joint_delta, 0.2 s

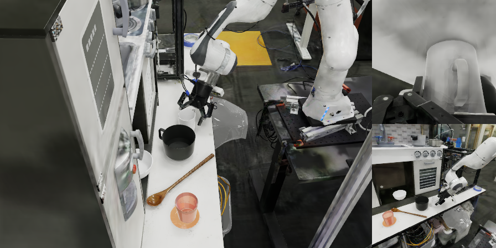R joints -30 26 29 -129 87 157 -138, 592 46 45, 45 53 -72, -75 66 1, 88. Camera 741 1086 1069, -9 -71 -70, -99 13 0

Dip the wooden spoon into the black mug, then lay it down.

R500502500511497495504500
